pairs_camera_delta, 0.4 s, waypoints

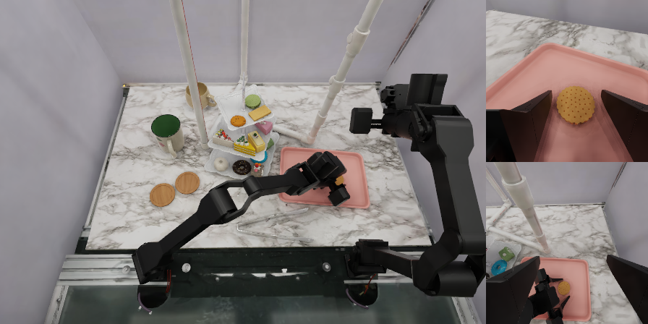R 357 -115 690, 2 -26 96, 100 2 -2, 84. L 336 56 914, 76 1 64, 38 81 -46, 62. Camera 850, 0 -49 -87

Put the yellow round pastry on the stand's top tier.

R: rotation rx=-0.1 ry=+0.1 rz=+0.0 grip=+2 | L: position x=+0 y=+6 z=+11 rotation rx=+0.4 ry=+0.2 rz=-0.2 grip=-5
